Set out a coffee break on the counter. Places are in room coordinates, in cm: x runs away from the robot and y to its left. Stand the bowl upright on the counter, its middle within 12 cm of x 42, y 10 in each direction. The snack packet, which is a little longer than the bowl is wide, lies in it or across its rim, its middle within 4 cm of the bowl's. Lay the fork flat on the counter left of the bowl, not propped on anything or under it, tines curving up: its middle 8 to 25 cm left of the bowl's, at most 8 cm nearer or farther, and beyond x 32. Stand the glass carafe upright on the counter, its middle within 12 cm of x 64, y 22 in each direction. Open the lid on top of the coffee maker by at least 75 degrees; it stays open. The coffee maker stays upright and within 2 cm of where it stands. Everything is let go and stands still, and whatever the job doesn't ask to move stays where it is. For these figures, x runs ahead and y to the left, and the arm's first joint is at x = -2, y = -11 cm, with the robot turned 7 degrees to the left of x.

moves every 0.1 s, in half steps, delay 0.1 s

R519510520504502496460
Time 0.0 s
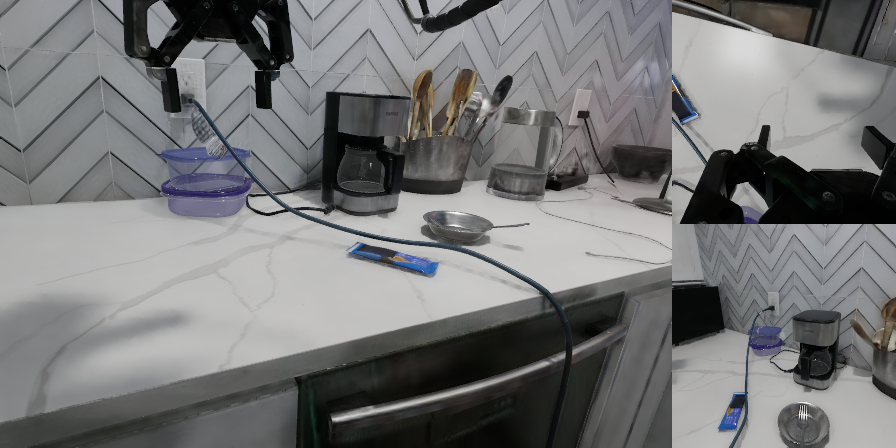C519 R471509354504600501421504438084e567434284

R539520544505504491460
R556528563509504487460
R552526559508504488460
R555528561508504488460
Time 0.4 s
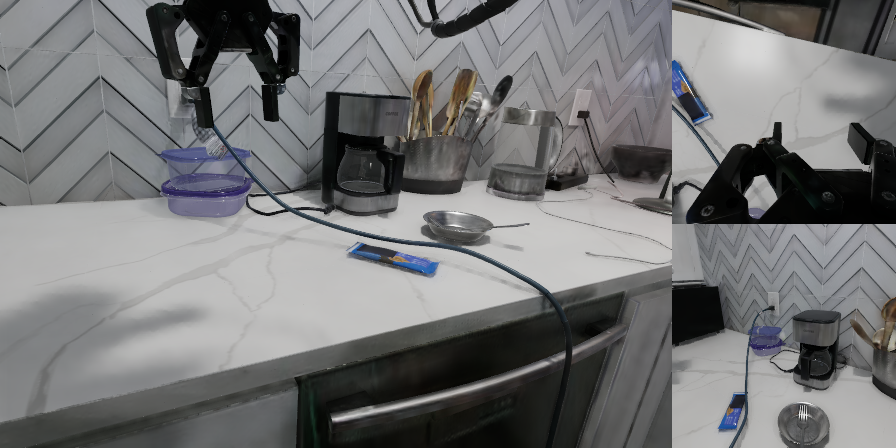C519 R477512360509600504420510440054e566434285

R555528564509502487466
R561532572512502487476
R549526562509502490485
R552528562509502490494
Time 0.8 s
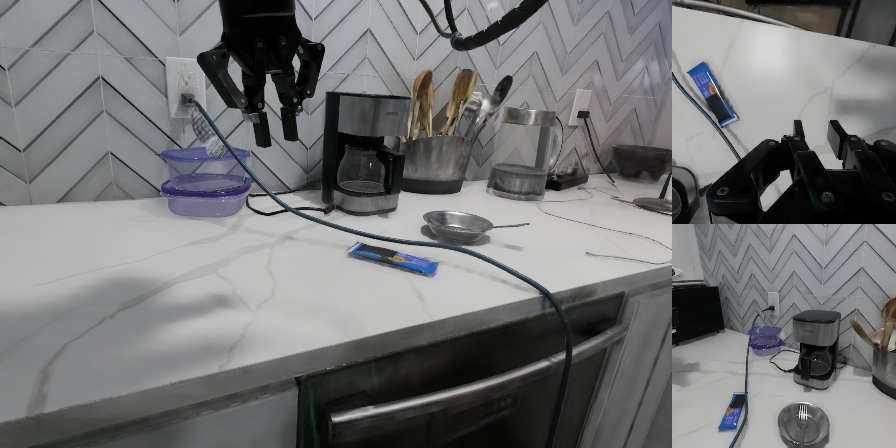C519 R485516369516598507420517443020e565434287

R555528564511502488500
R560530571512502487500
R549526559509500490500
R549528562509502490500
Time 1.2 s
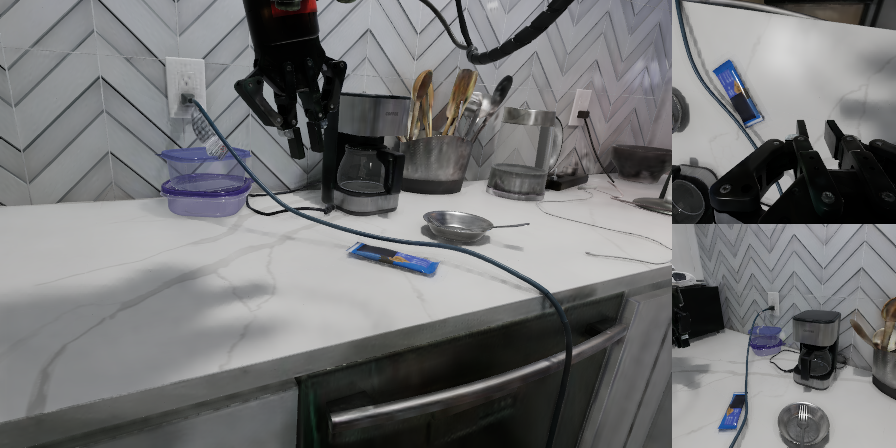C519 R493520377523597511420525446020e565434289

R554528566511502488500
R561530572512502487500
R551526560511502488500
R551528560511504488500
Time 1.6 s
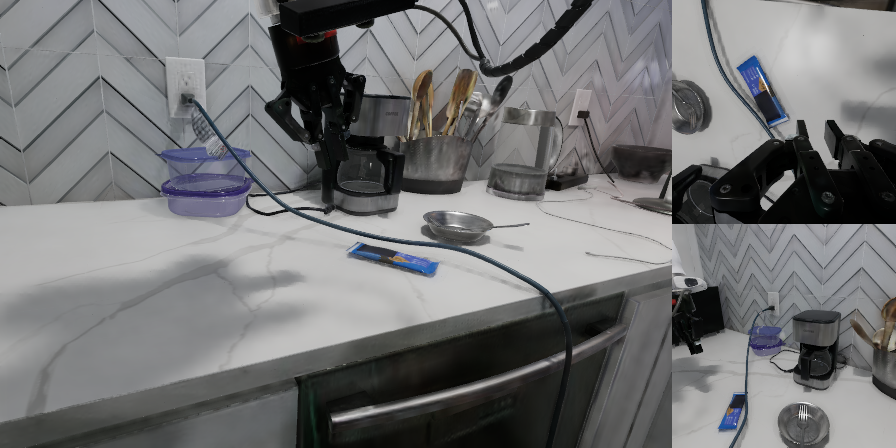C519 R501524386529595514421532448020e563435292

R551528563511504488500
R558530570512504487500
R548526560511504491500
R549528562511504491500
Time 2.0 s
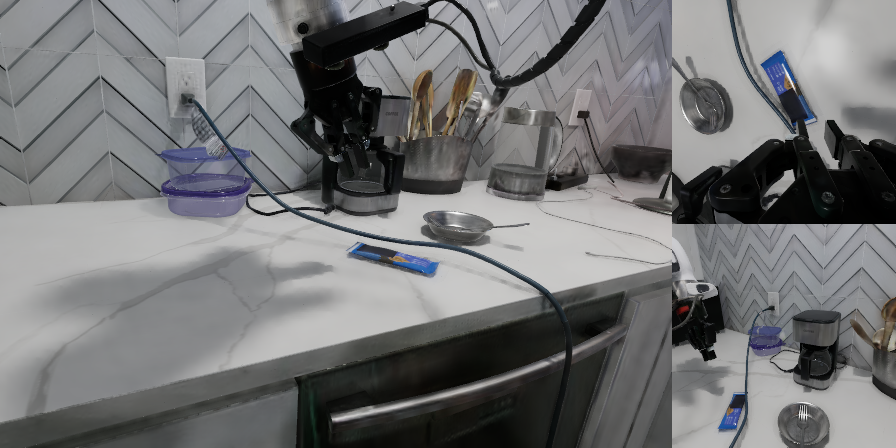C519 R509528395535592517423539450020e562435296

R552528564512506490500
R560530571512506487500
R549526559511504488500
R549528562511504488500
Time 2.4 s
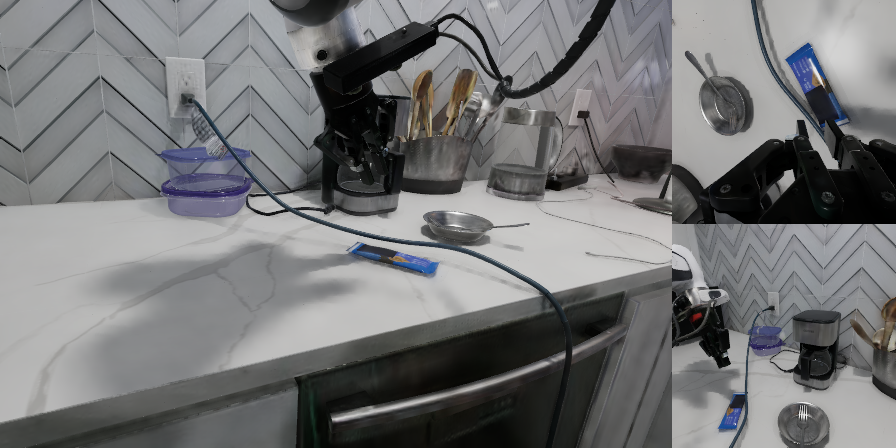C519 R517532403541589520424546454020e561436300

R549528564512504490500
R555528573514506488500
R546524562511506491500
R547528565511506488500
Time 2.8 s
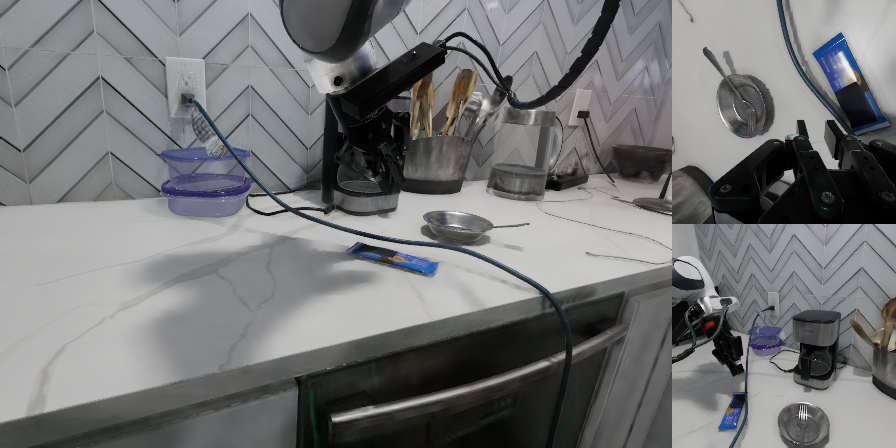C519 R525536411547585523426553458020e560437305

R545528569511504488500
R544530573512504487500
R540528566511504491500
R534526561510504493500
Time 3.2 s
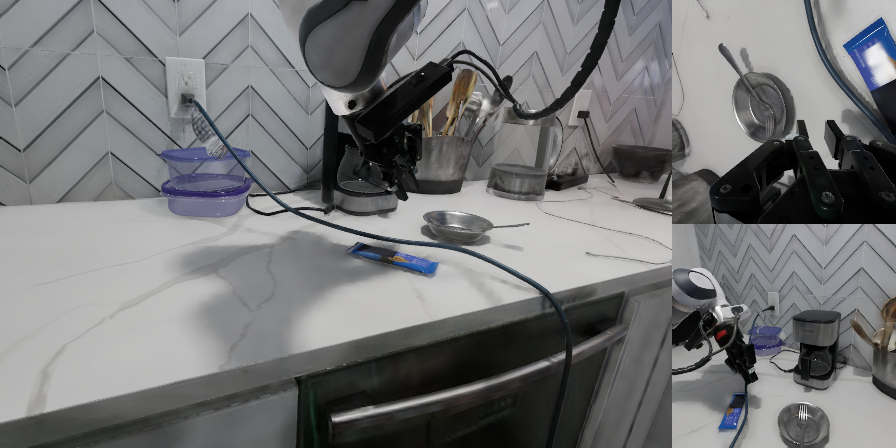C519 R533541419554581525429559461020e558439310

R528520553510504493500
R522514547508504494500
R516512542507502495500
R514508538508502497500
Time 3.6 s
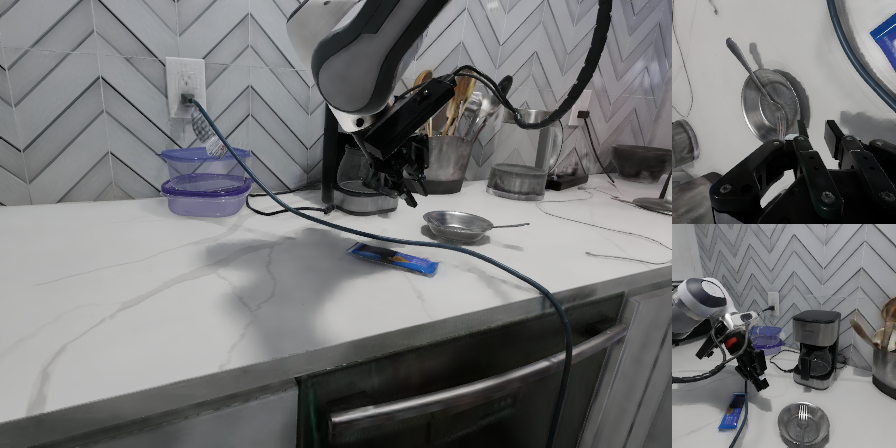C519 R537544424557578526431563464020e557441314

R511506535507502498500
R511506532507502498500
R510506531507500498500
R511506529506500497500
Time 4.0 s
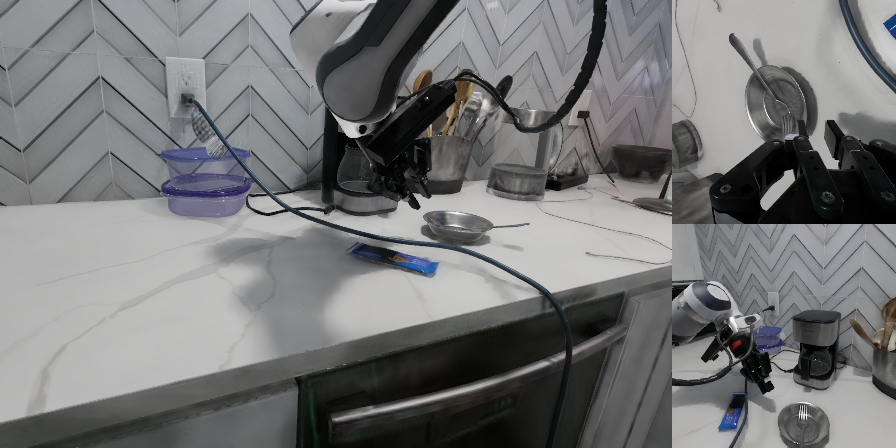C519 R539546427558577527432564465020e557442317

R510506528506500497500
R505502524
R502500521
R501498517
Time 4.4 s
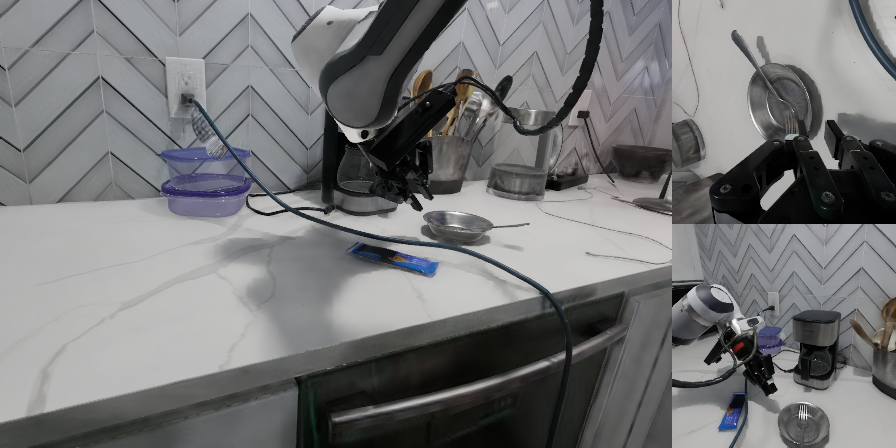C519 R540547428559576527433565465020e556442318

R501496517
R501496514
R501498514
R500500508
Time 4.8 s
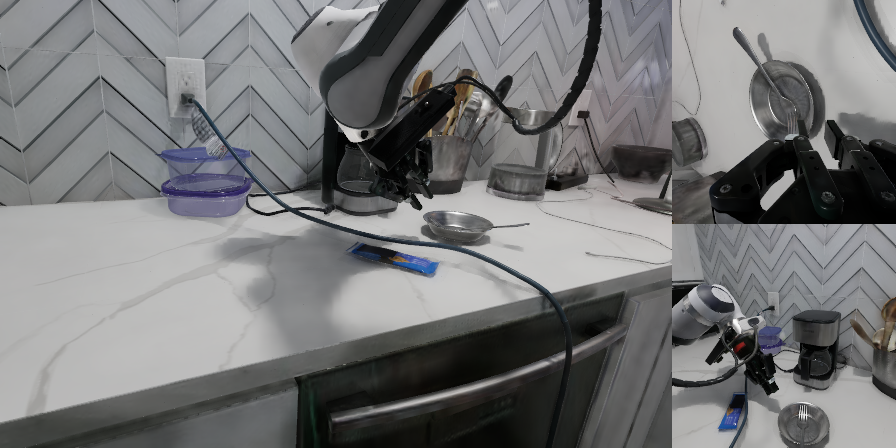C519 R540546429559575529433566466020e556443318

R500502506
hold
hold
hold
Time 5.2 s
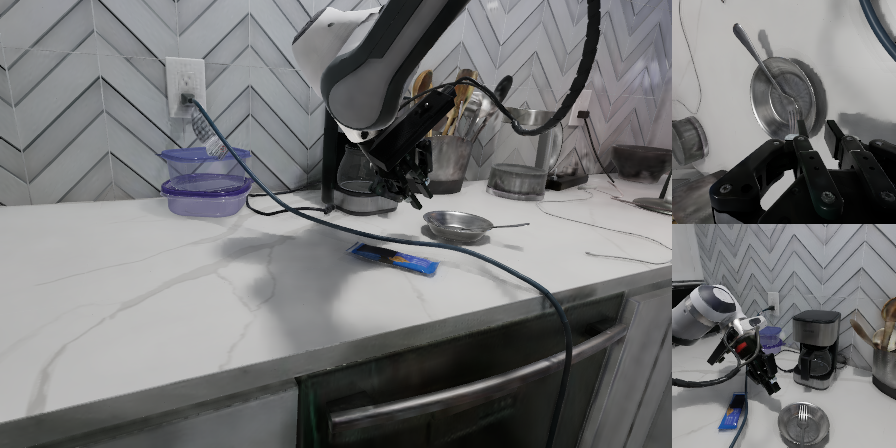C519 R540547430559575529433566467020e556443320

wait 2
R510526504
R523552510
R527562512
R536568511
R539564511
R534550507
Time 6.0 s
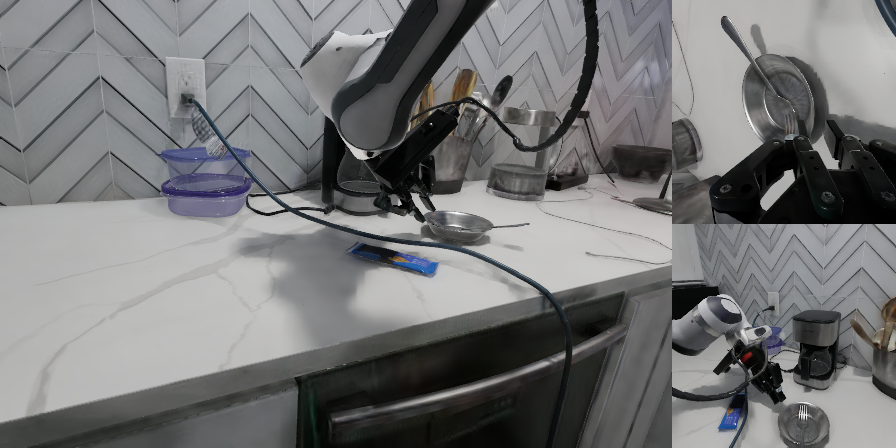C519 R545556434559575529433566467020e556445324

R527536503
R517520496
R510508493
R504502490
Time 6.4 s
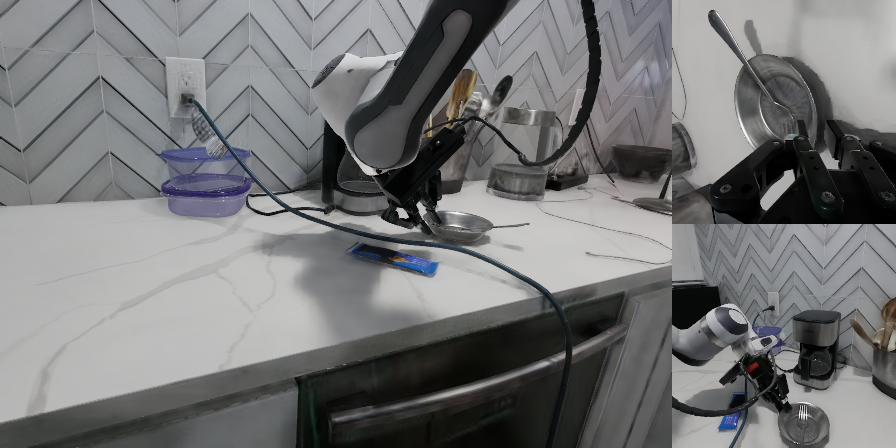C519 R548560435560575529433566467020e556447326

R504500490
R504500490
R504500490
R504498490500500500480
R504496493501500501480
R503494494501500501482
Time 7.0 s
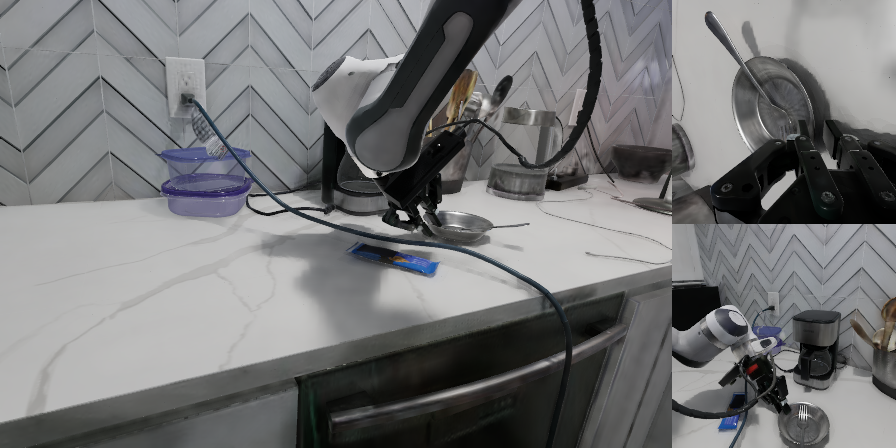C519 R548561435559575529433566467008e556447326

R501492496500500500492
R501496496
R499496499
hold
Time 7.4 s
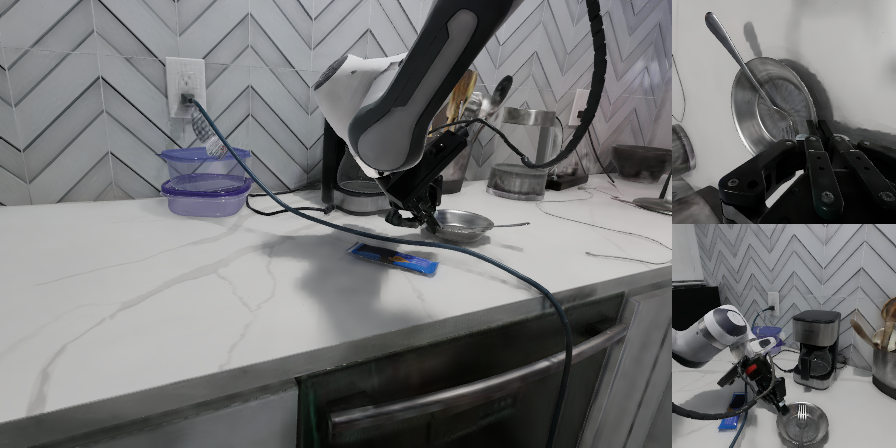C519 R548561434559575529432566467003e556446325

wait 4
R500458500
R500418500
R499422499
R500440497
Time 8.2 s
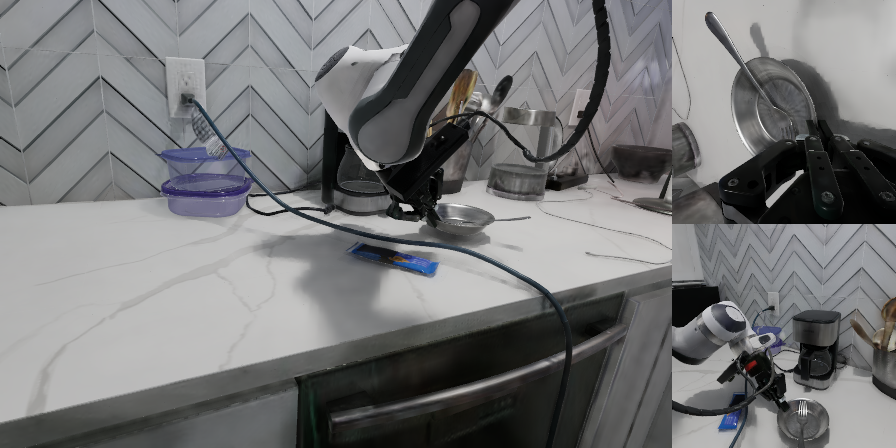C519 R548554435559575530432566468003e557445323

R498472493
R498496493494500497497
R498506493493500499497
R498508493493500499497
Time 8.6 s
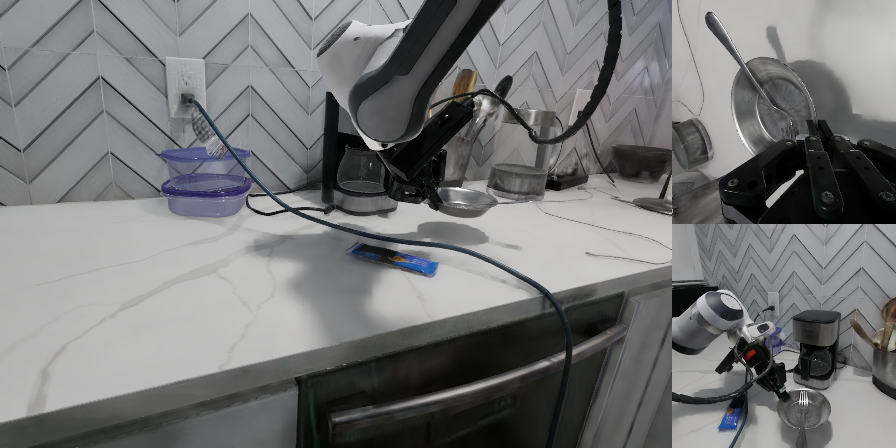C519 R548549435559575531432566468003e558443320

R498506496
R499504499
R499504501
R499502504
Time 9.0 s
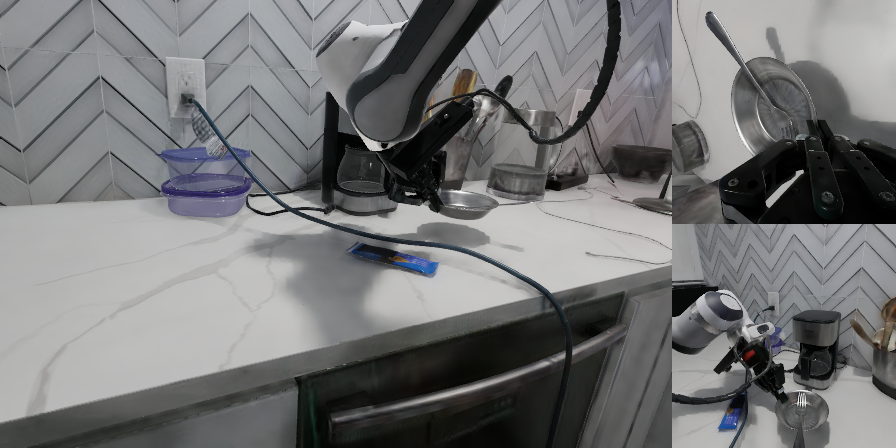C519 R548550433559575529432566467003e558443320

R500502506
R499500507
R499498507
R500498506
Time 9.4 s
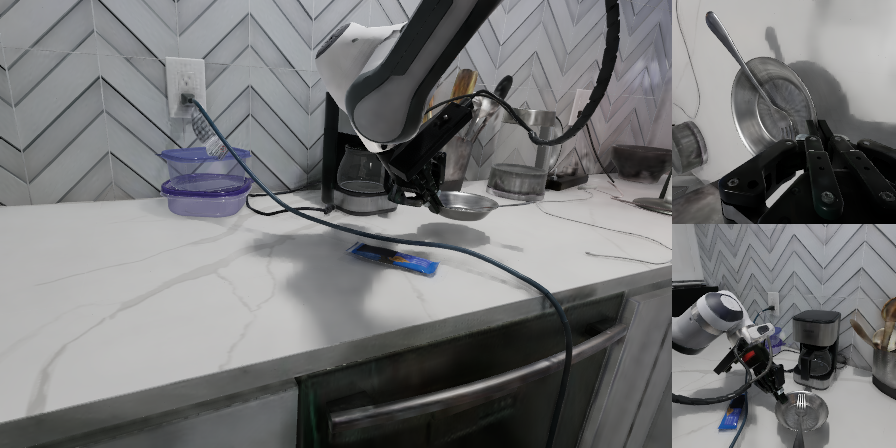C519 R548550434559576529432566466003e558443321

R500498506
hold
hold
hold
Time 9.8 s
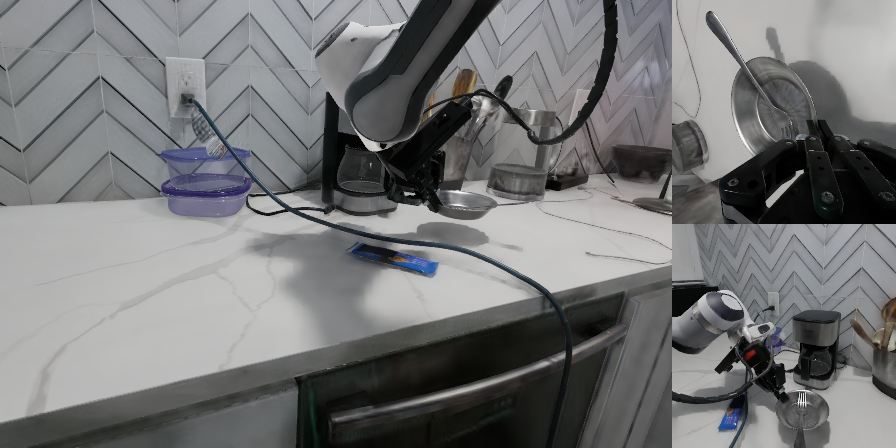C519 R548550434559575529432566467003e557443321

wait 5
R479486481500502500497
R459472465500504500497
R440456450501506499497
R446456453
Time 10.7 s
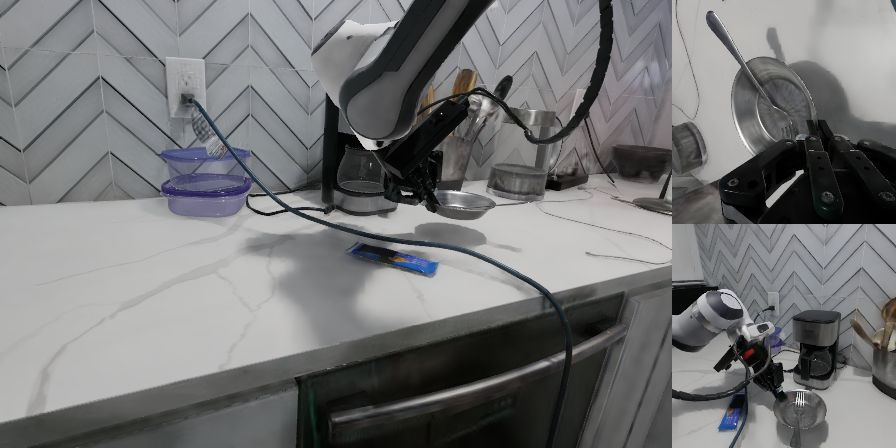C519 R544549432559576527432565467003e557443320

R441456446504506498497
R442462442506508500497
R436466436506510500497
R448474447507510501497
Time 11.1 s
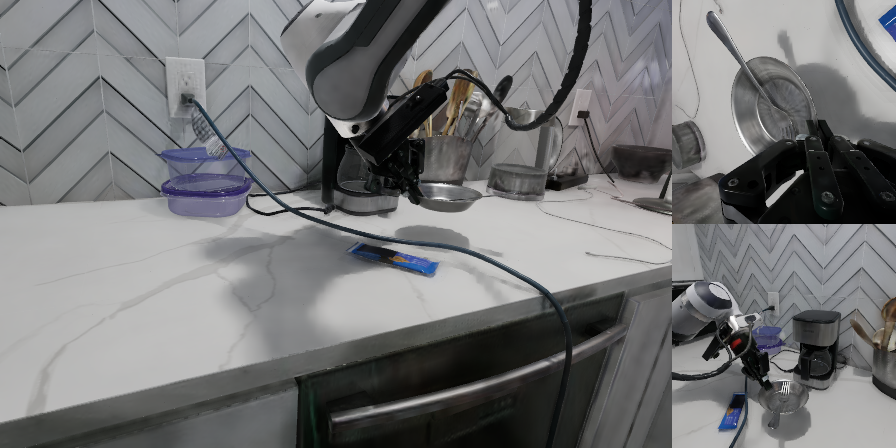C519 R535544424560576525432565467003e555442317

R445480444507510501497
R444486443507510501497
R436488436506512500497
R445490447506510500497
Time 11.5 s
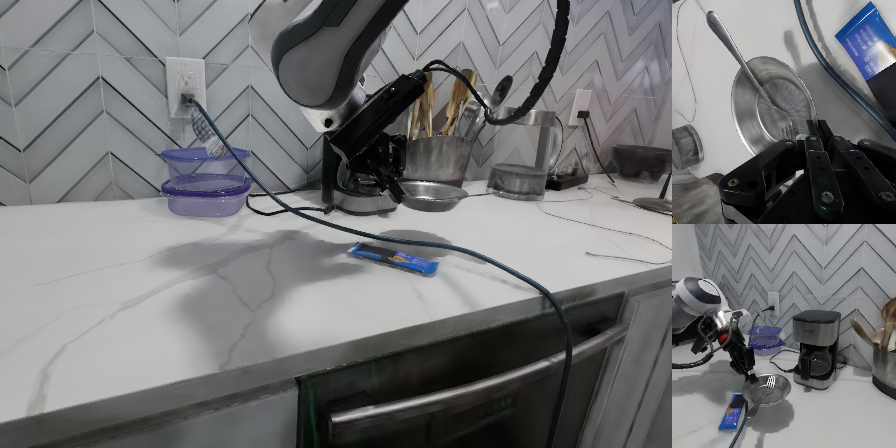C519 R525543416561576523431565469003e553442315

R441490446506510500497
R440492447506510500497
R434494442506512500497
R443498453506510500497
